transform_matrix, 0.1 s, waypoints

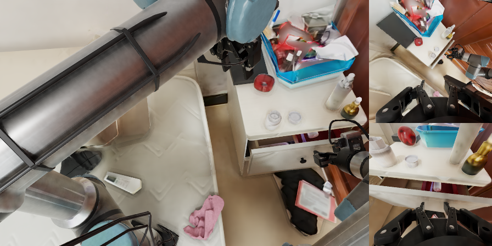R 497 -213 -53, 50 30 -81, 53 -85 1, 60. L 458 91 316, -10 -22 -97, -41 -88 25, 61. Camera 66 5 752, 43 31 -85, 35 -92 -16
right matrix: 0.682 0.531 0.502 0.497 0.435 -0.847 0.305 -0.213 0.588 0.011 -0.809 -0.053; gripper: 0.060
left matrix: 0.904 -0.415 -0.105 0.458 -0.428 -0.876 -0.222 0.091 0.000 0.245 -0.969 0.316; gripper: 0.061

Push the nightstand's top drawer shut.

right matrix: 0.676 0.531 0.511 0.512 0.429 -0.847 0.314 -0.203 0.599 0.007 -0.800 -0.055
left matrix: 0.904 -0.414 -0.106 0.458 -0.427 -0.875 -0.226 0.091 0.001 0.249 -0.968 0.316; gripper: 0.062
